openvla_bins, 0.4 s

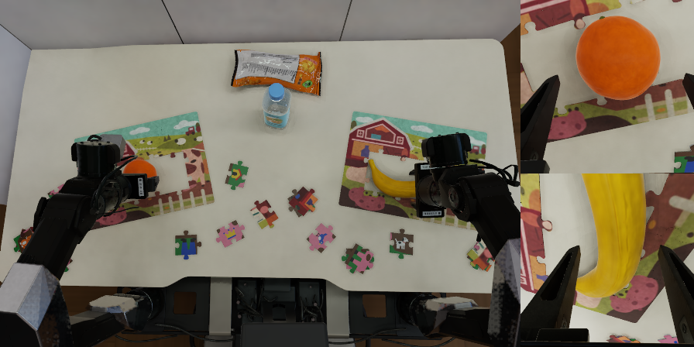R 334 33 798, 3 1 100, 4 100 -1, 62. L -274 12 797, 4 -20 98, 100 0 -4, 97. Camera 849, -5 -19 -98

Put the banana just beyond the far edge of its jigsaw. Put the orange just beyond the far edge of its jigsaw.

128 128 139 128 128 128 162 128 124 145 128 128 128 255
